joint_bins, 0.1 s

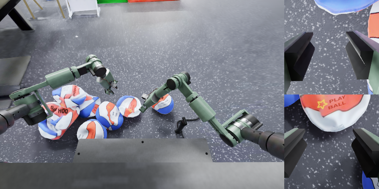R joints 132 -97 -107 -68 27 80 -23, 561 -6 175, 21 38 -90, 87 -50 -1, 53. L joints 37 83 -38 -61 -44 73 65, 692 201 173, 20 -13 -97, -85 46 -24, 36. Torso joints 60. Base. Camera 107 2 927, 59 0 -81, 0 -100 0

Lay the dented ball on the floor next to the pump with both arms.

128 128 128 130 128 125 128 182 128 128 128 130 128 126 129 126 128 128 128 128
